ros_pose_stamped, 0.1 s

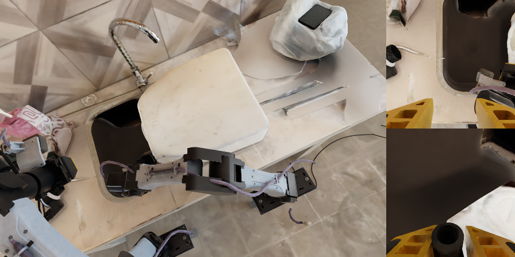R 298 143 36, 62 -20 -76, 77 -1 63, 21. L 274 324 317, 46 0 -89, 1 -100 1, 36. Camera 5 -7 845, 38 -4 -92, -40 -91 -13
right_pose: {position: {x: 0.2980, y: 0.1430, z: 0.0362}, orientation: {x: 0.692, y: 0.633, z: 0.169, w: 0.302}}
right_gripper: {position: 0.0213}
left_pose: {position: {x: 0.2739, y: 0.3237, z: 0.3166}, orientation: {x: 0.972, y: 0.004, z: 0.236, w: 0.003}}
left_gripper: {position: 0.0360}

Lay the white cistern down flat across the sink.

right_pose: {position: {x: 0.2994, y: 0.1406, z: 0.0361}, orientation: {x: 0.688, y: 0.635, z: 0.168, w: 0.308}}
right_gripper: {position: 0.0321}
left_pose: {position: {x: 0.2740, y: 0.3237, z: 0.3166}, orientation: {x: 0.972, y: 0.004, z: 0.236, w: 0.003}}
left_gripper: {position: 0.0364}
